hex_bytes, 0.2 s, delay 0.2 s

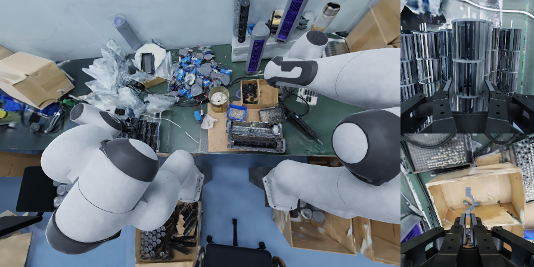R 261 785 457, -14 98 12, -24 8 -97, 6. L -539 759 211, 0 100 1, 100 0 -5, 39. Camera 939, -17 96 23, 98 17 0

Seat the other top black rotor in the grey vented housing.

8177FE7E97B07CC89FFFF8489067F87F480A76BFFC
